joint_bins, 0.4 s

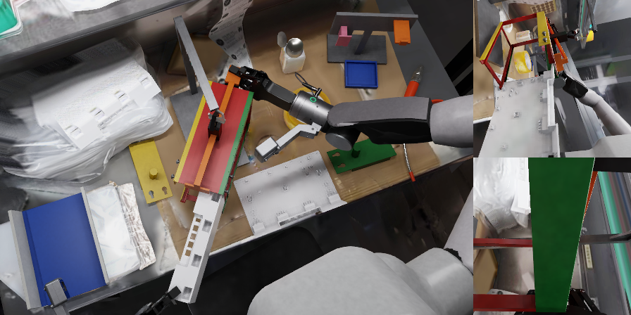R joints 64 63 -108 -104 -11 15 -37, 517 -138 181, 86 51 -1, 5 -5 100, 21. L joints -13 107 72 -121 -110 16 -63, 184 176 199, 17 -98 -12, -13 -15 98, 7. Camera 135 75 1077, 24 -13 -96, -49 -87 0

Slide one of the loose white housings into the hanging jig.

128 128 128 128 128 128 128 0 121 130 111 114 107 152 158 0
